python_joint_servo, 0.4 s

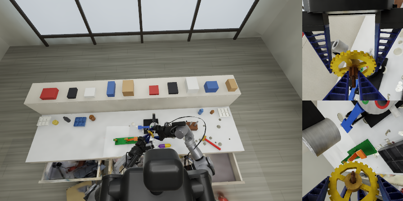R joints -25 -26 16 -106 -69 72 -18, 370 6 162, 22 75 -62, -59 -41 -70, 76. L joints 5 34 -39 -127 -14 25 107, 355 21 165, 75 -59 -30, -59 -40 -70, 16. Camera 31 19 1317, 49 -2 -87, -5 -100 0
right.servo_j([-0.443, -0.458, 0.277, -1.848, -1.205, 1.258, -0.312])
right.gripper.move(0.076)
left.servo_j([0.079, 0.593, -0.682, -2.221, -0.242, 0.436, 1.862])
left.gripper.move(0.016)

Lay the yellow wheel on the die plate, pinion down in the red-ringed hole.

right.gripper.move(0.035)
left.gripper.move(0.034)
